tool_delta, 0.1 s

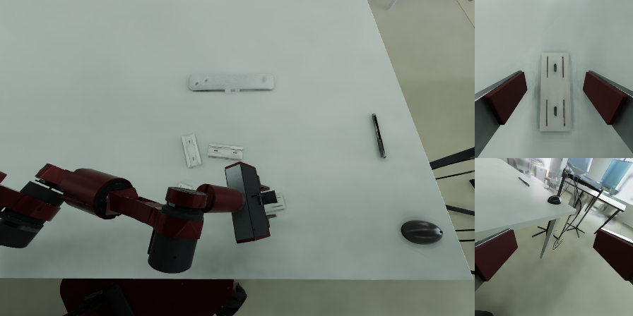R 209 470 -253, 71 37 59, 70 -29 -66, 91. L 80 523 78, 53 84 10, 17 1 -99, 66. Camera 559, 0 93 37, 100 0 0

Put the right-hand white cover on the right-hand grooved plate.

R500500500500500500500 L499501502500500500495
